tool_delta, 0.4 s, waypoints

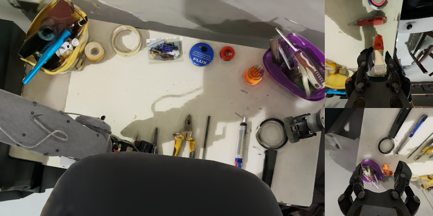R 334 896 100, -4 100 -2, -97 -4 -24, 94. L -148 994 46, -1 100 0, -27 0 -96, 31. Camera 1047, 0 99 16, 100 0 0

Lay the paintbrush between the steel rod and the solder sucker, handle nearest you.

R500500500500500500500 L574485485502500546469
